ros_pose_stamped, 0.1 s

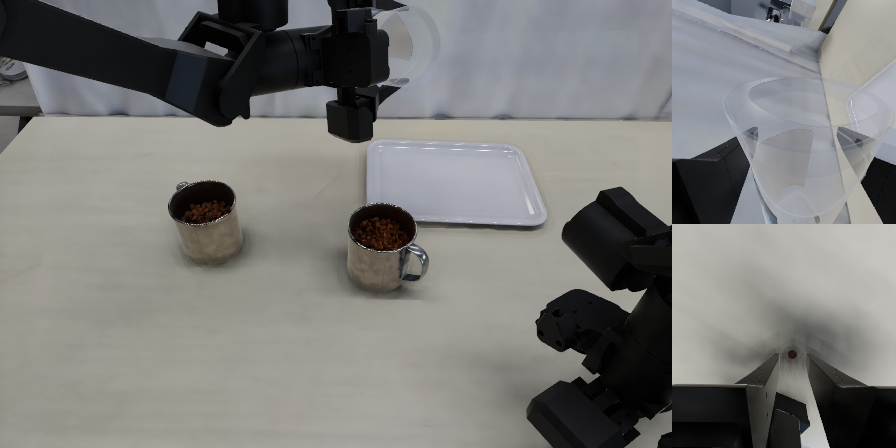R 86 -280 21, -6 -2 -100, 48 -88 -1, 25. L 428 -101 241, 50 -86 -11, -32 -7 -94, 69. Camera -82 -20 465, 70 -2 -71, -2 -100 1
right_pose: {position: {x: 0.0864, y: -0.2802, z: 0.0206}, orientation: {x: 0.968, y: 0.248, z: -0.033, w: 0.002}}
right_gripper: {position: 0.0246}
left_pose: {position: {x: 0.4275, y: -0.1006, z: 0.2406}, orientation: {x: -0.307, y: 0.678, z: -0.664, w: 0.071}}
left_gripper: {position: 0.0689}

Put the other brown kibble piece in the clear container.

right_pose: {position: {x: 0.0865, y: -0.2802, z: 0.0167}, orientation: {x: 0.968, y: 0.248, z: -0.035, w: 0.003}}
right_gripper: {position: 0.0238}
left_pose: {position: {x: 0.4275, y: -0.1005, z: 0.2405}, orientation: {x: -0.307, y: 0.678, z: -0.664, w: 0.071}}
left_gripper: {position: 0.0498}
